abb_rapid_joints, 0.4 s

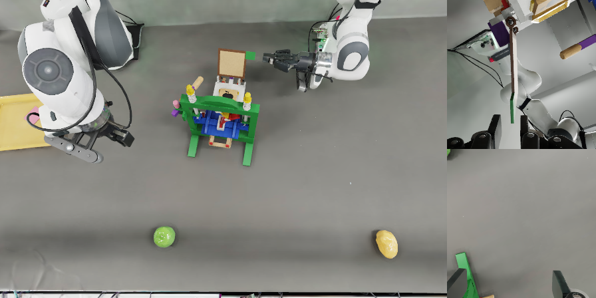R joints 56 20 -39 -81 4 88 42, 556 -297 385, -9 -17 -98, -38 -90 19, 80. L joints 9 0 -29 -169 -100 92 15, 187 167 221, -18 -98 -1, 89 -16 42, 20. Camera 827 39 1061, -32 -4 -95, 0 100 -4
T_ROB_R: MoveAbsJ [56.4,19.9,-39.1,-80.7,4.1,88.2,42.4], vmax, fine, tool0;
T_ROB_R: g_MoveTo 80.4;
T_ROB_L: MoveAbsJ [9.2,0.4,-29.2,-169.0,-100.2,91.9,14.9], vmax, fine, tool0;
T_ROB_L: g_MoveTo 19.6;

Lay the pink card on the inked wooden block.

T_ROB_R: MoveAbsJ [52.8,18.9,-40.5,-87.8,6.3,95.0,36.6], vmax, fine, tool0;
T_ROB_R: g_MoveTo 81.0;
T_ROB_L: g_MoveTo 20.3;
